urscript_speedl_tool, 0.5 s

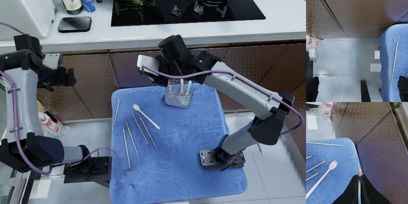R -28 516 450, -66 63 41, 16 -42 89, 2. L -374 544 438, -4 89 45, 100 1 7, 90. Camera 840, -1 85 53, 100 1 0

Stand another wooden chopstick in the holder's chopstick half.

speedl(in_tool([-0.071, 0.182, -0.092, -0.40, -0.06, 1.09]), a=5) # right
rq_move(255) # right
speedl(in_tool([0.000, 0.000, 0.000, 0.00, 0.00, 0.00]), a=5) # left
rq_move(0) # left
